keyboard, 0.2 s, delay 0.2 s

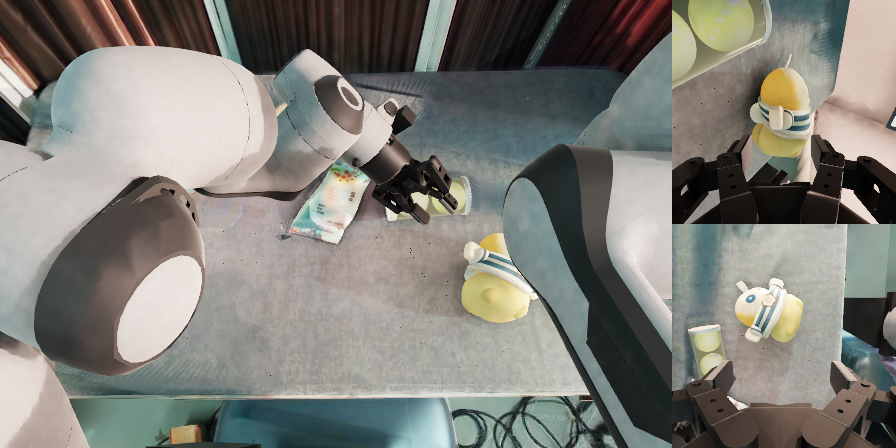R 242 544 213, 0 100 1, -3 1 -100, 85. L 149 719 334, 70 57 -43, 62 -78 -4, 53. Camera 871, -2 92 40, 100 2 0

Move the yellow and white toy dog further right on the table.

esc
